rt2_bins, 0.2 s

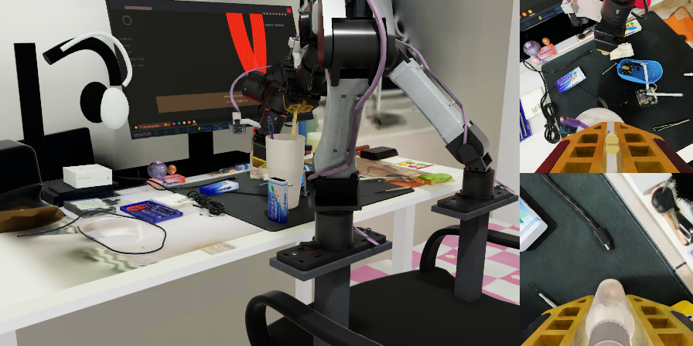R 480 -4 45, 20 31 -93, 82 -58 -1, 27. L 254 72 211, 67 -23 -70, -43 -90 -11, 6. Camera -611 876 366, 75 -61 -24, -63 -77 0

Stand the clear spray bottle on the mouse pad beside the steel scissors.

0 127 129 127 128 129 128 212 128 128 128 128 127 128 168
